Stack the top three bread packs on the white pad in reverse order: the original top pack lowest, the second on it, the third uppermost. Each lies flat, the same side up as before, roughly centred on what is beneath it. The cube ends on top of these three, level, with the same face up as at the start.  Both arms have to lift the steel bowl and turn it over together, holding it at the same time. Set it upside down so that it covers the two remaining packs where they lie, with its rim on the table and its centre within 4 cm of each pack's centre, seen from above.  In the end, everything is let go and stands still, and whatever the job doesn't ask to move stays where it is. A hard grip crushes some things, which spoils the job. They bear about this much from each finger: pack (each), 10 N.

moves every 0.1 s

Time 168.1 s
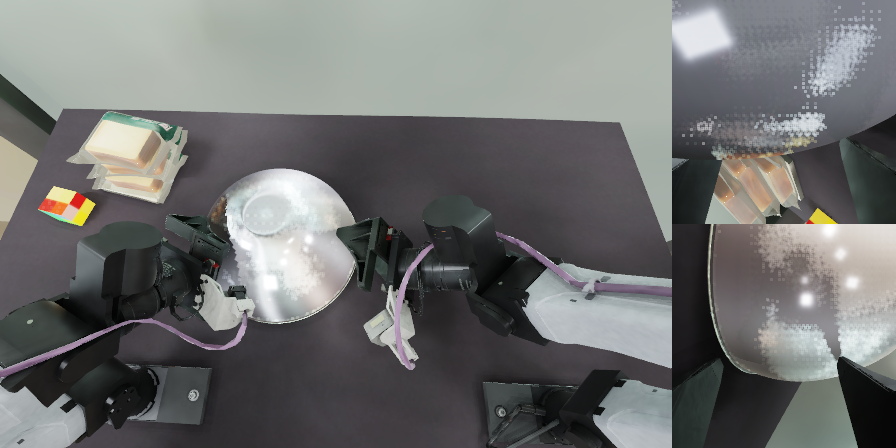C567 R503627290417553516448415514087 L440628294527574561463567435087

R509481497501501503500 L493493501498496497500
R513473495501501504500 L492488503498494496500
R516467493501501505500 L492482507500493494500
R517468490500500505500 L495476511502493493500
R514474490499499504500 L497474512504494493500
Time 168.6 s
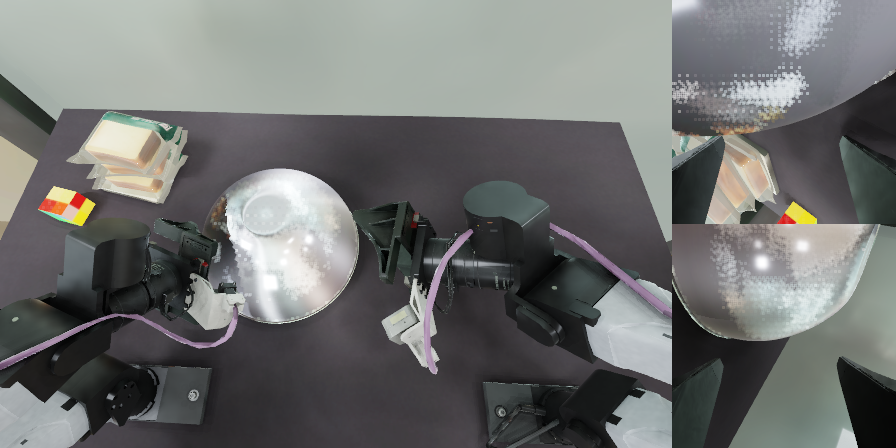C567 R509612291415547522454412512087 L435630292525579557470562427087

R511478490499498504500 L495474512503493493500
R508480491499498504500 L491474512502491493500
R504485494499498503500 L487472513501489492500
R500491495499497502500 L485473513500488491500
R498497497499497501500 L482474514499486490500
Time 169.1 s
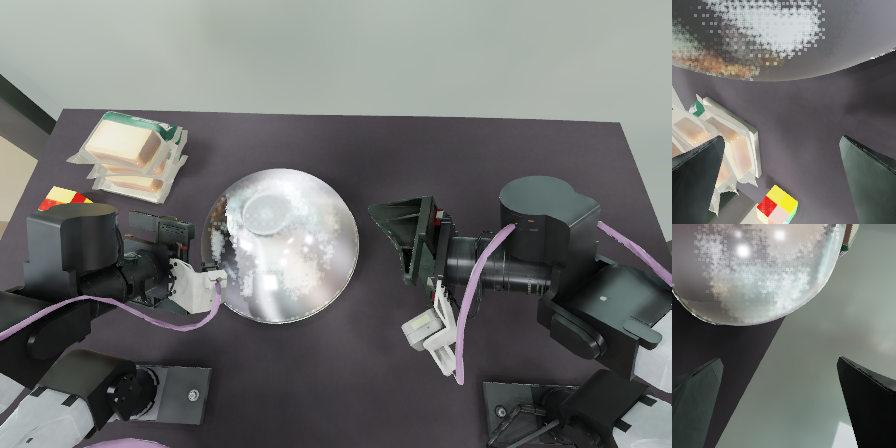C567 R512606289413544523457410512087 L428626293522580556486559421087

R498499497 L479475515499485490500
R497498497 L475476517499483489500
R497498497 L472477518499482489500
R497499497 L471478518498481488496
R498499498 L469480518498481489500
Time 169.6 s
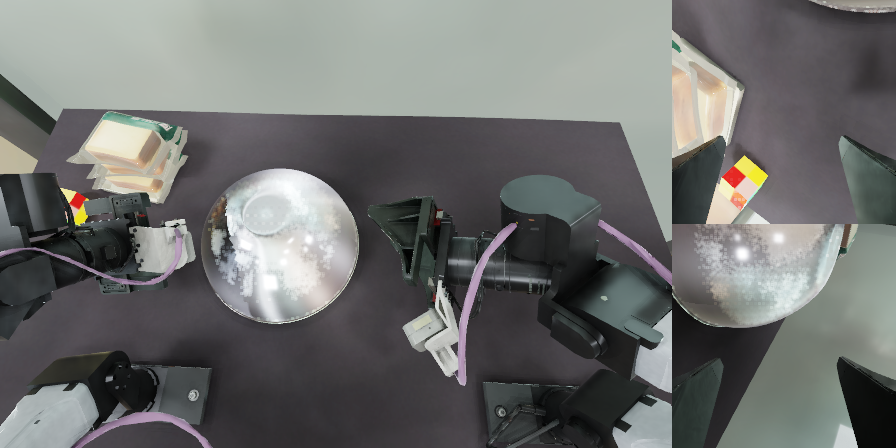C567 R512605289413544522458410512087 L416623296517583553516551416085

R498499499 L468481519499480489495
L466482519499480489500
L465483518498480489500
R500502500 L464482519499480490500
R500502500 L463483520499479491500
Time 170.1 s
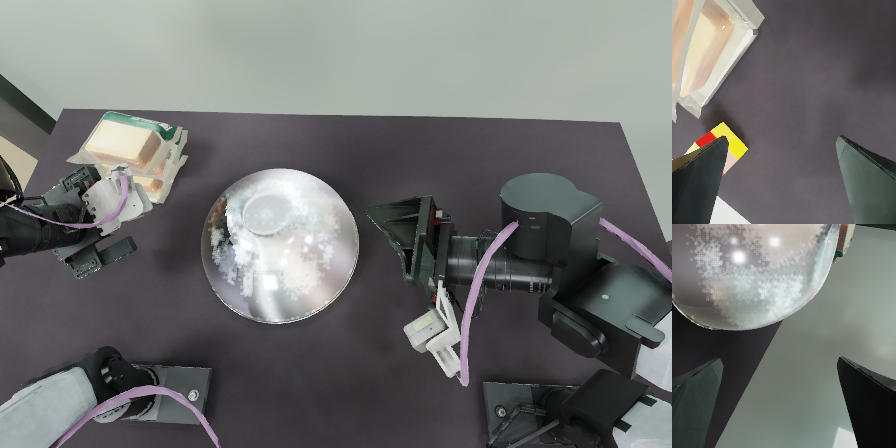C567 R511605289412543521458410511087 L402622300514586549546538420081

R500503500 L462484519498479491500
R500502500 L460484518497478490495
R500502500 L459485518498478491495
R500502500 L459485519498478491500
R501502500 L461486517498479491500
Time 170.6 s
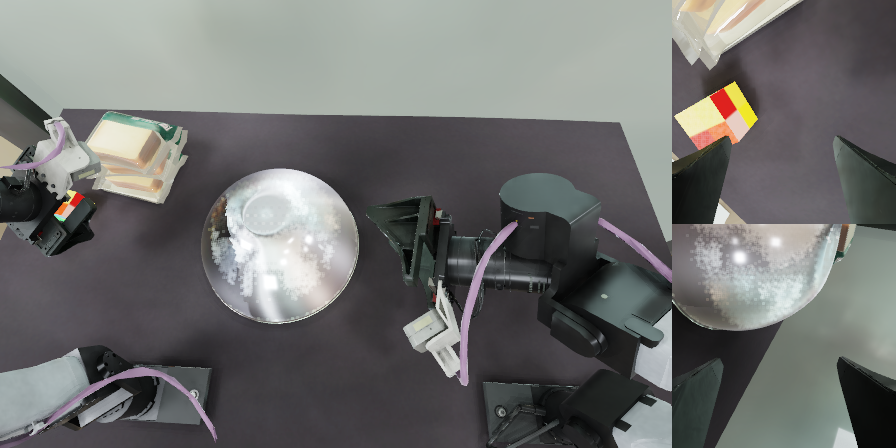C567 R511605289412543521458410511087 L387621304513589544572522434077

L471487515500484494500
L474488514500485495500
L476488513500486495500
L473489513500485495500
L480489510501490497500
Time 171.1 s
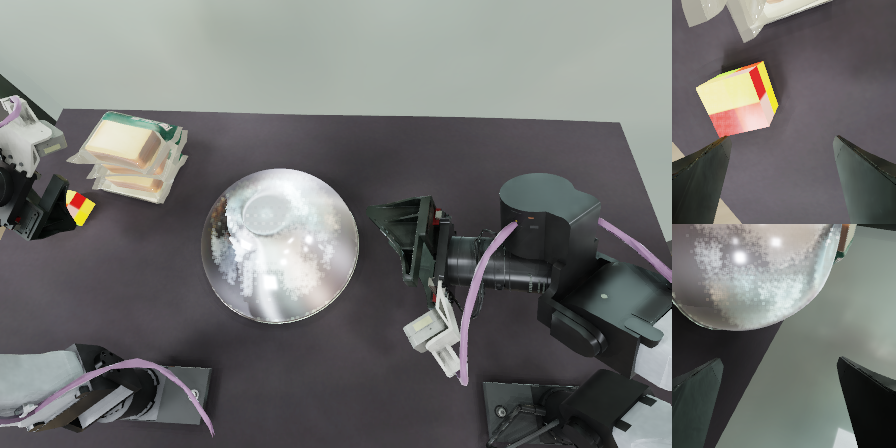C567 R511605289412543521458410511087 L378621306513590541585512448077

L482490510501490497500
L483490510501490497500
L482491511501489497500
L483491509500489497500
L485491509501491498500
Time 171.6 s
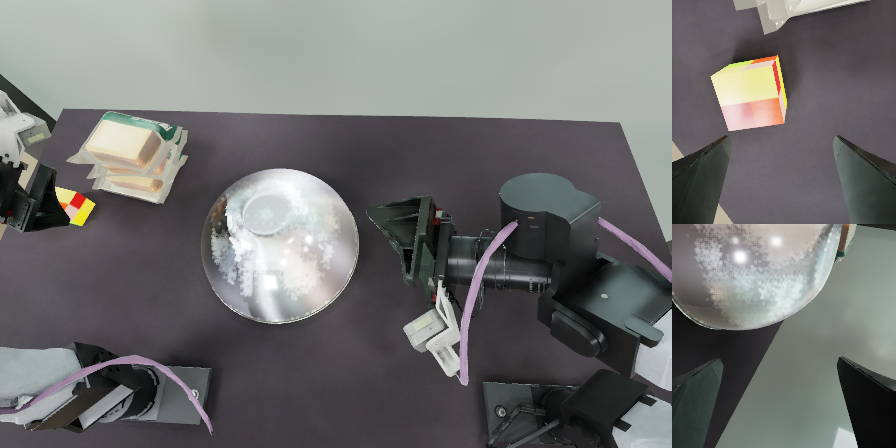C567 R511605289412543521458410511087 L375621307513591540591505458077

L485492509500488497500
L485493509499485495500
L486494509498485495500
L487493508500489498500
L489492507501494500500
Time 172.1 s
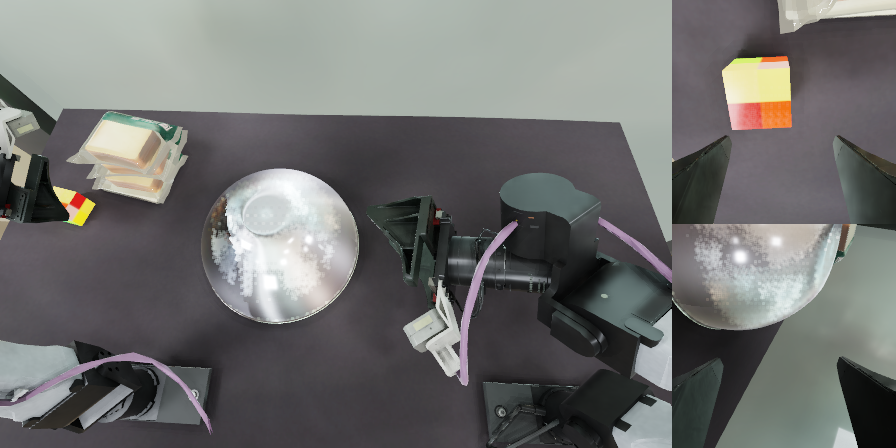C567 R511605289412543521458410511087 L373622308515591538596496471077

L489490506502497502500
L489491506502498503500
L490491506502498503500
L490491506502498503500
L491493505502498502500
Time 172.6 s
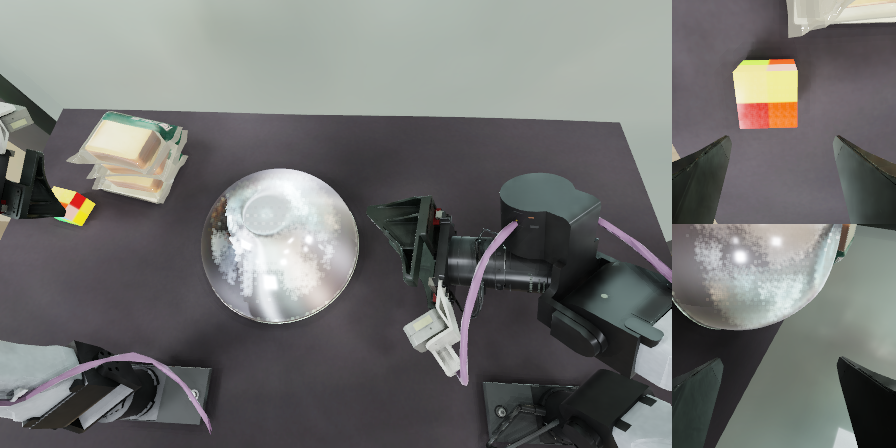C567 R511605289412543521458410511087 L372620310513591539596498473077

L494496502
L496499500
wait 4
L500506502
L501512504
L502521507
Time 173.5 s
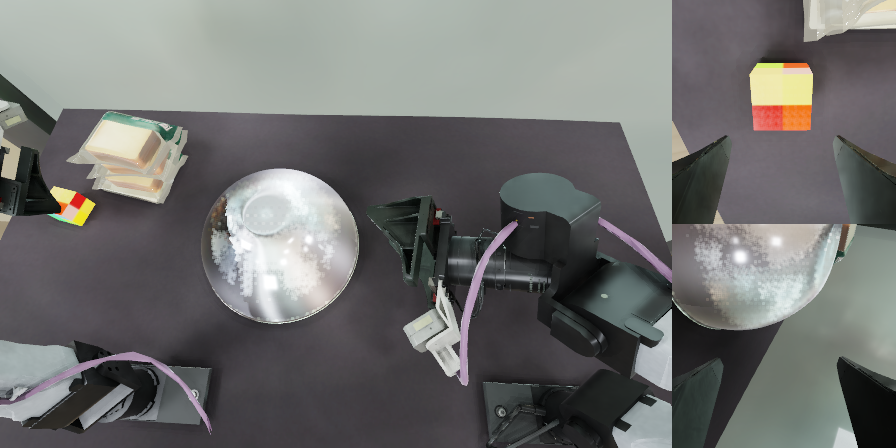C567 R512605289412543521458410511087 L369621311511590542597500474077

L506529506
L511535504497500498493
L515538503496500497493
L514532503496500497489
L513526500497500497492
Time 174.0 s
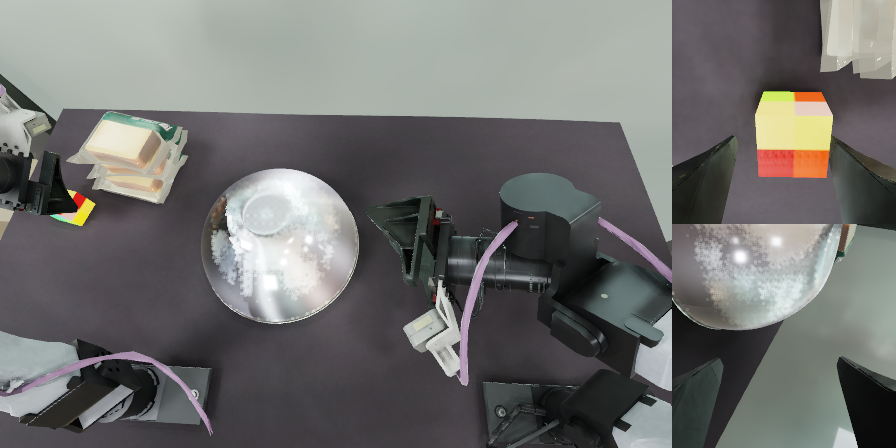C567 R512605289412543521458410511087 L369631316510590542597501475065

L511518498497501498487
L511513497498501498491
L511511497498501498486
L510510496498501498487
L510510495498501498491
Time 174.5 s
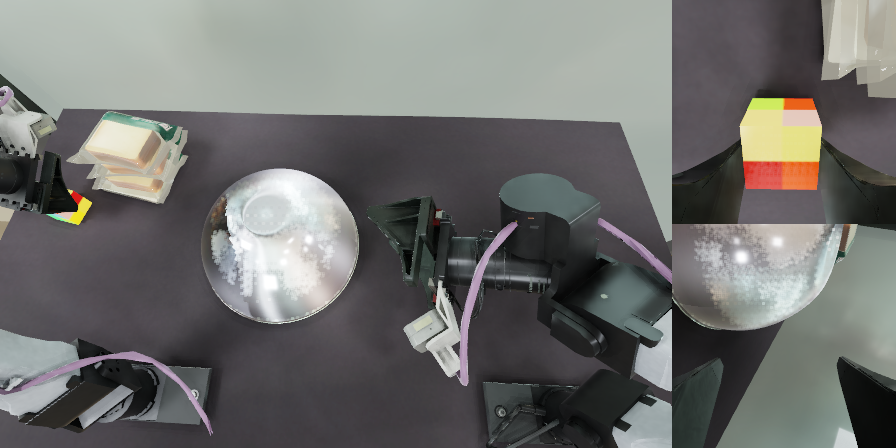C567 R512605289412544521458410511087 L369632316510590542597500476048

L510510496498501498494
L510510495498501498495
L510510495498501498495
L510510495498501498490
L510510495498501498490
L510510495498501498490
L510509495498501498490
L510509495498501498490
L510509495498501498490
L510504495498501498490
L510500495498501498490
L510490496
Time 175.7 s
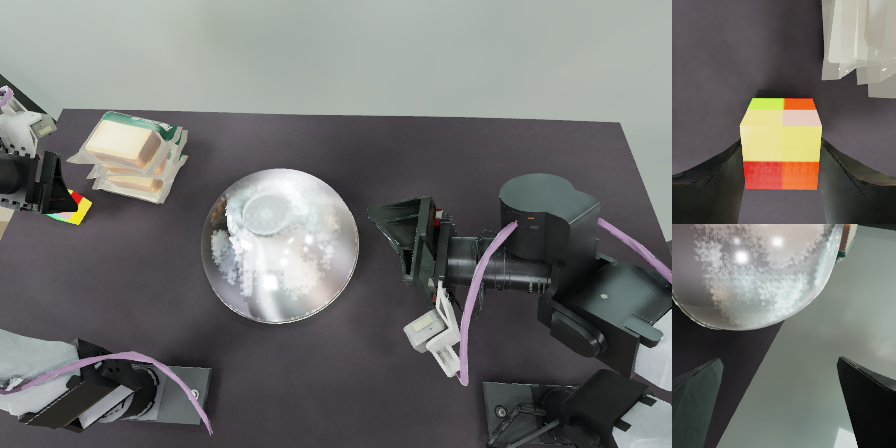C567 R512605289412544521458410511087 L369632316510590541597500476048

L509479496
L507479498
L502481504502501502490
L499482508504501504490
L500482507504501503490
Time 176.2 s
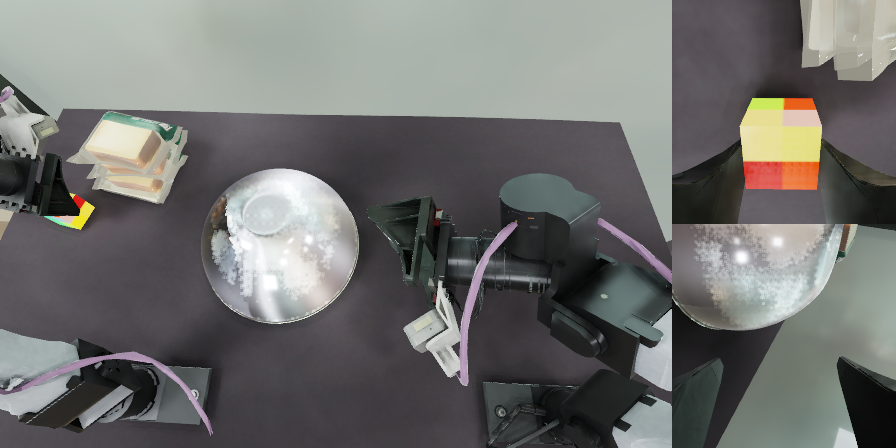C567 R512605289412544521458410511087 L372631314514592537597495476048

L500483506504501503490
L499483506504501503490
L499485506504501503490
L499490504
L501497501
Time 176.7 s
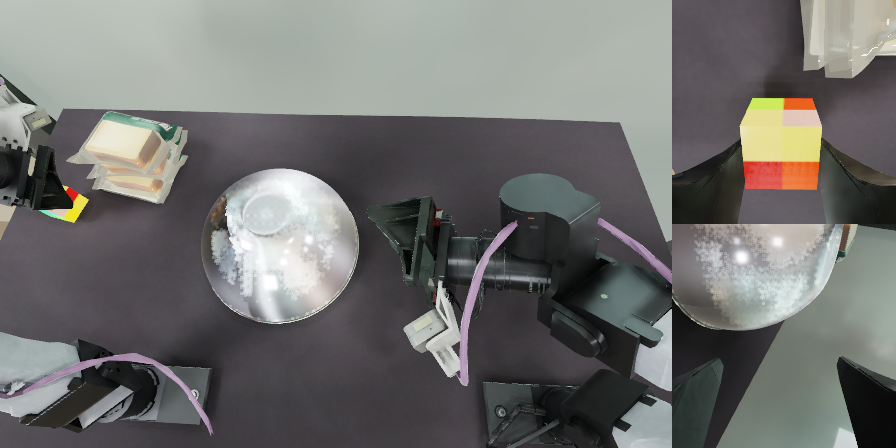C567 R512605289412544521458410511087 L371627315511591540597499475048

hold
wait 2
L502492500
L504484501
L507466504
L509453507
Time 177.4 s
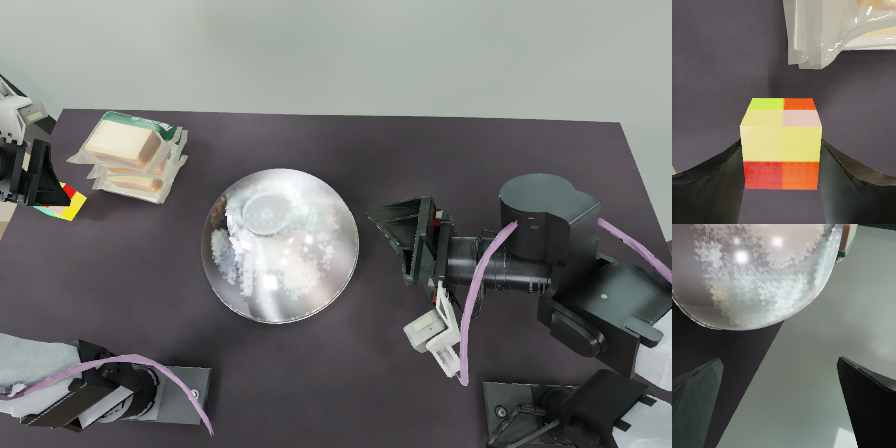C567 R512605289412544521458410511087 L374621315513592538597497474048

L512446510502499502490
L514446511502499502490
L517455514502498502490
L519463517
L523474521
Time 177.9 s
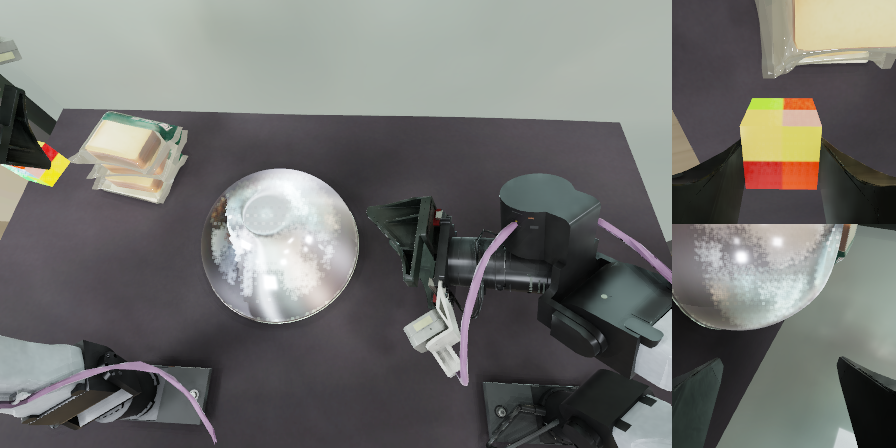C567 R512605289412544521458410511087 L383600320512591540596500472048

L526481524
L519491518499497500490
L519500520497497499490
L521507523496496499490
L521510525496497499490
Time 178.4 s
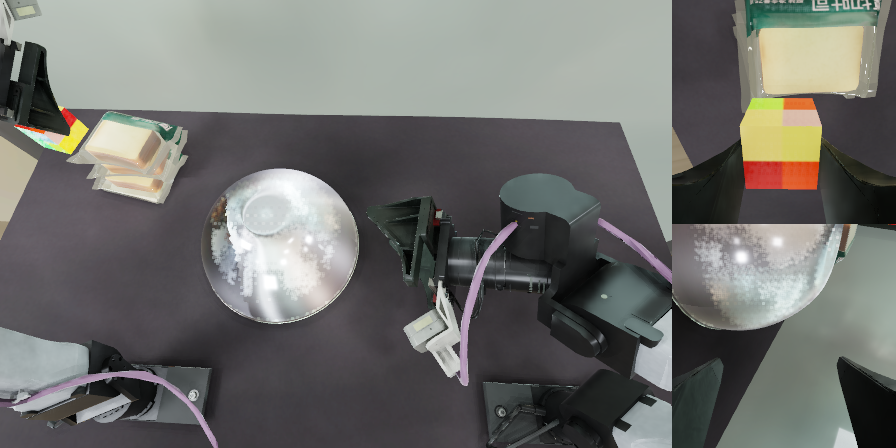C567 R512605289412544521458410511087 L394593329512590542596501472048

L521516523496497499490
L516517521497496499490
L513518520497496500490
L508516517497496500490
L504518513498497500490
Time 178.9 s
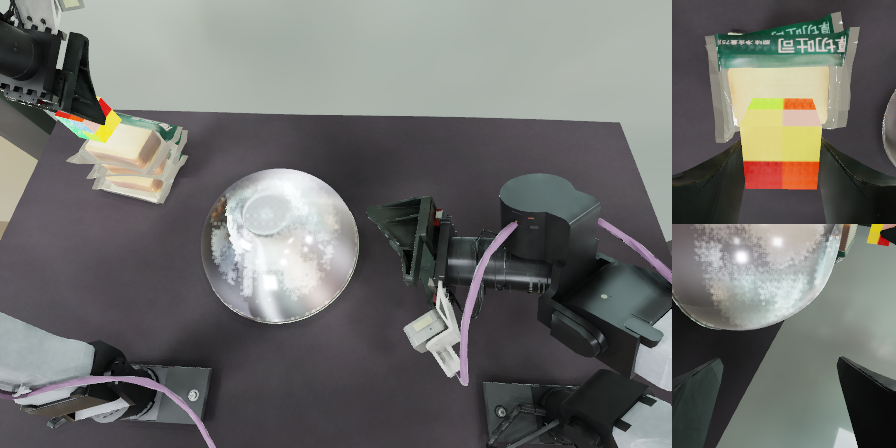C567 R512605289412544521458410511087 L402596336512590541596499473048

L500520511498497500490
L499522508497498500490
L500525504496498500490
L500528503495499500490
L499530500494499500490
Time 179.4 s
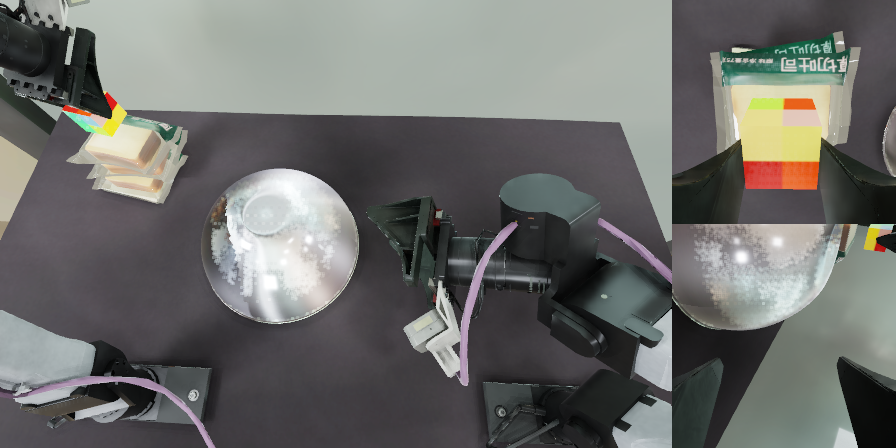C567 R512605289412544521458410511087 L403597339511589544597501474048

L499531499494499500490
L498531498494499500490
L499528497494499500490
L498524498494499500490
L498522498495499500490
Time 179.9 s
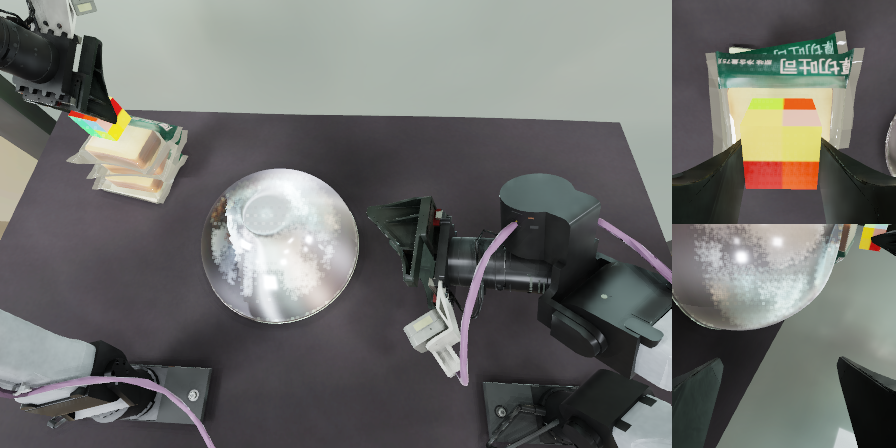C567 R512605289412544521458410511087 L403599339511589543597501474048

L498521499495499500490
L498521498495499500490
L499518498495500499490
L499512498497500500490
L499505500
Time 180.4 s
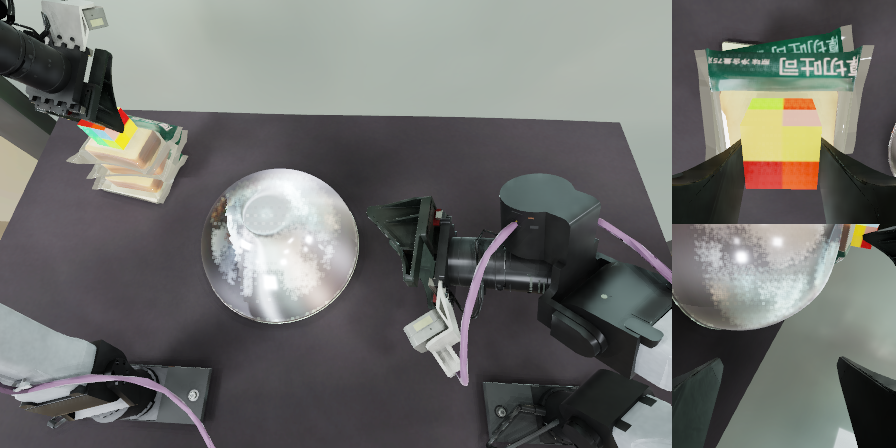C567 R512605289412544521458410511087 L403605338511591539597499475048

hold
hold
hold
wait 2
L500499500500500500514
hold
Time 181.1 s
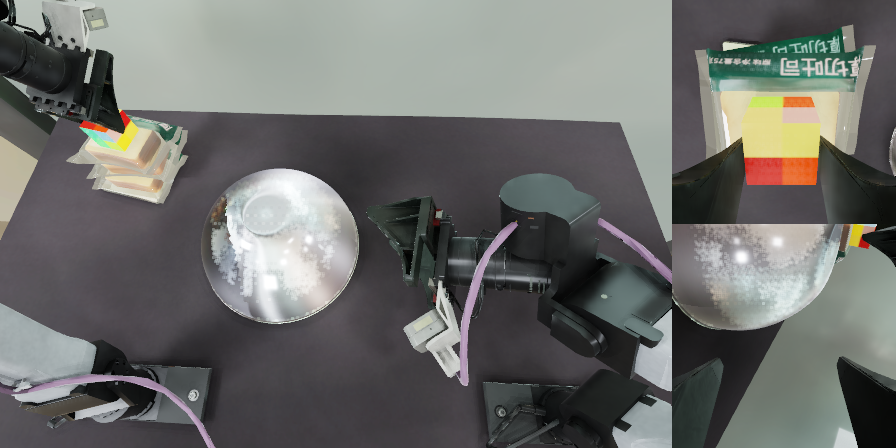C567 R512605289412544521458410511087 L403605338511591539597499475055

L500498500500500500511
L500498500
L500493499500500500509
L500488498500500500509
L499477497500500500509
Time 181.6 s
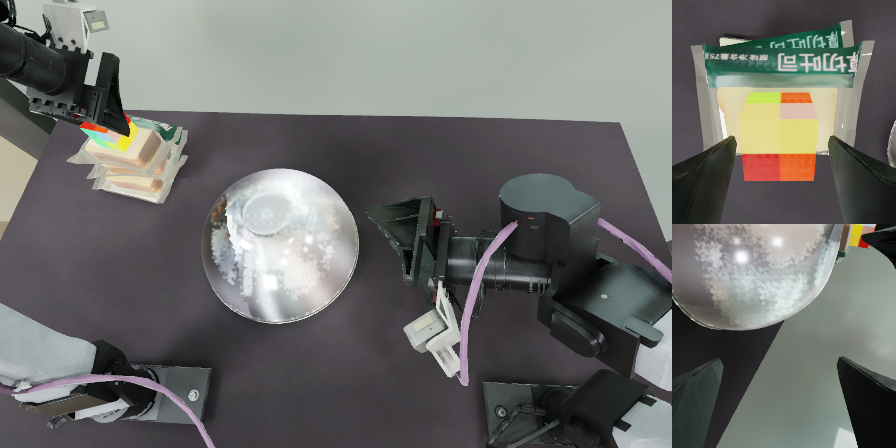C567 R512605289412544521458410511087 L403604337511592537597498475070

L498466498502500500505
L496455499505500501500
L497451497506500501500
L495440494509499502500
L494430492512499502500
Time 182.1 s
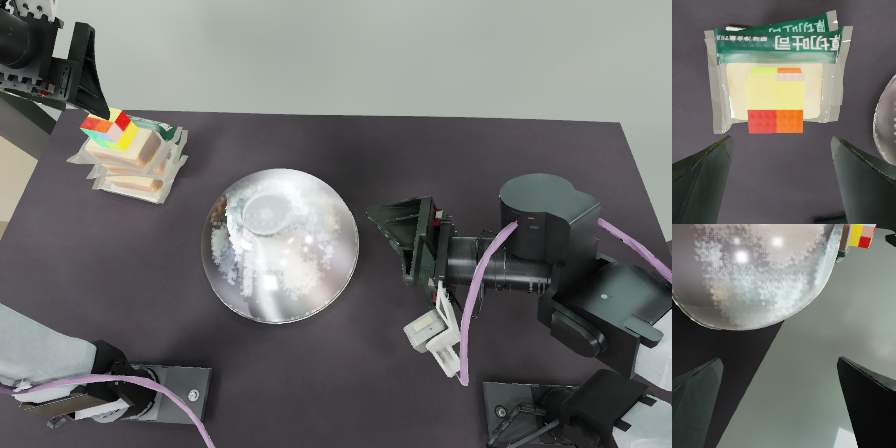C567 R512605289412544521458410511087 L403590335511592538597499475074

L494443493511499502500
L496460496509500502500
L499478496506501501500
L499486496503501500500
L499487496503501500500
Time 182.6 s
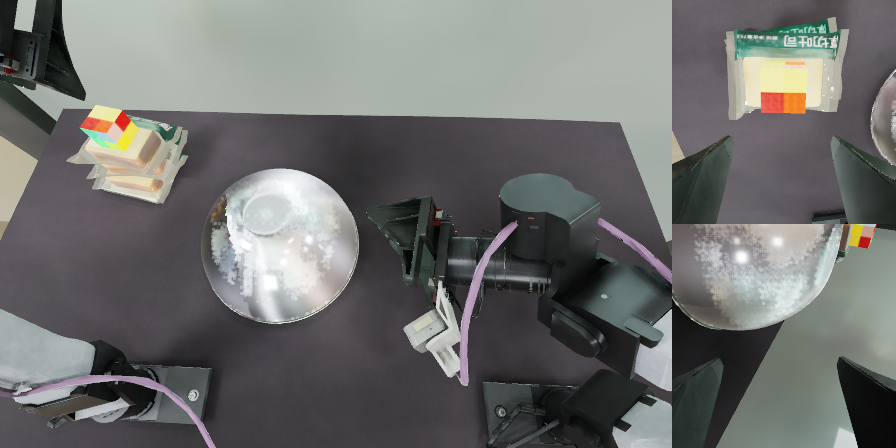C567 R512605289412544521458410511087 L402582334509590543597502476074

L499487497503501500500
L500487498504501500500
L501488499504501500500
L501491499
L501496500
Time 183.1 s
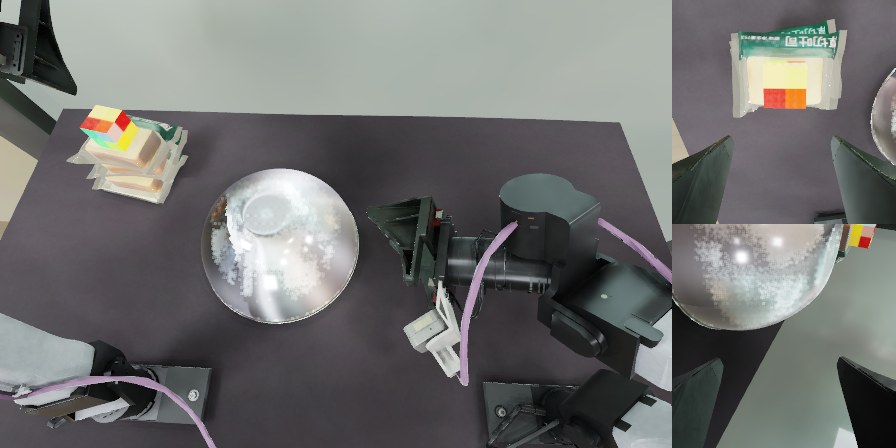C567 R512605289412544521458410511087 L402578334509588546597503475074

L500500500
hold
hold
hold
hold
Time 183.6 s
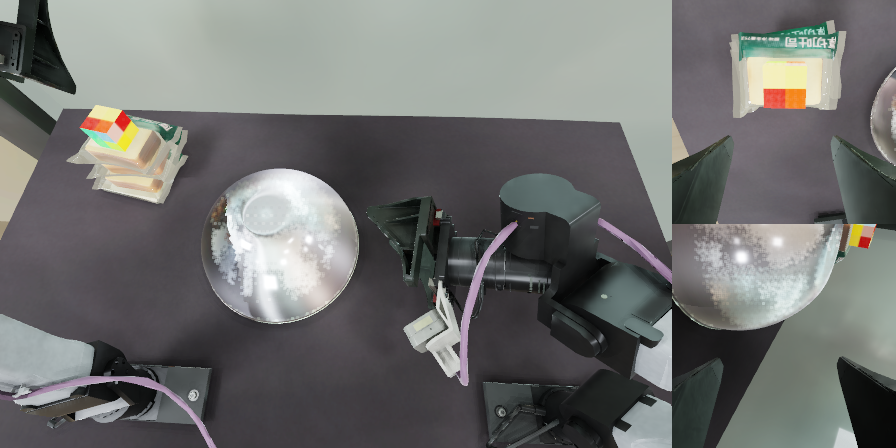C567 R512605289412544521458410511087 L402578334509588547597503475074

hold
hold
hold
hold
hold
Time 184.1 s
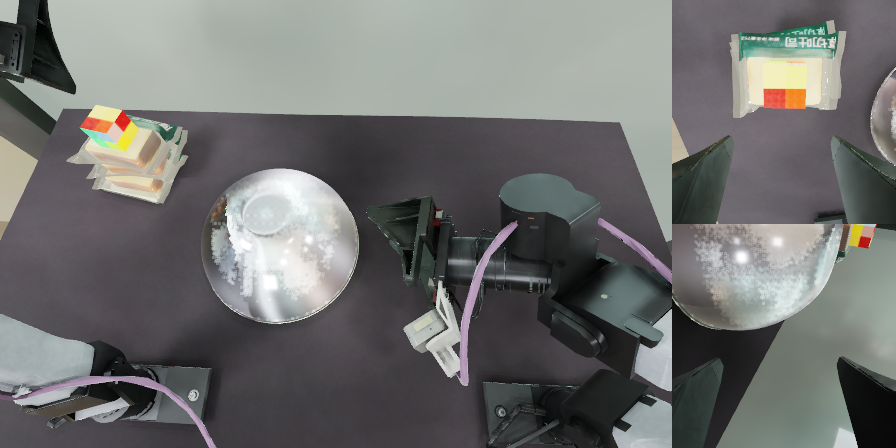C567 R512605289412544521458410511087 L402578334509588547597503475074

hold
hold
hold
hold
hold
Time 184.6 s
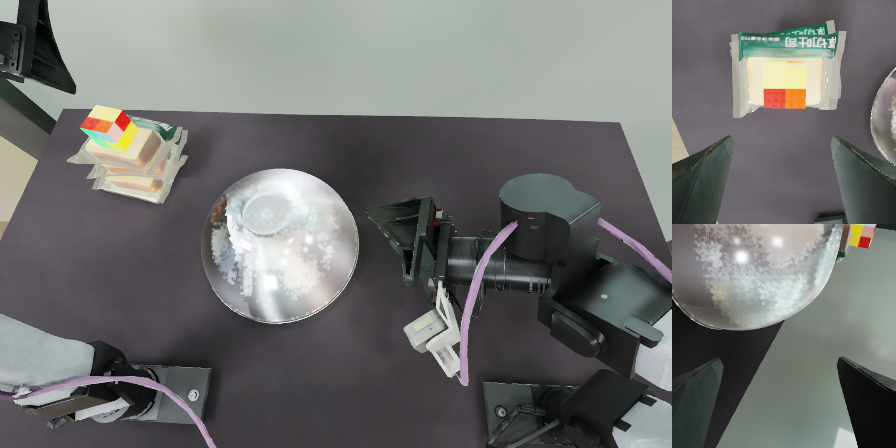C567 R512605289412544521458410511087 L402578334509588547597503475074

done
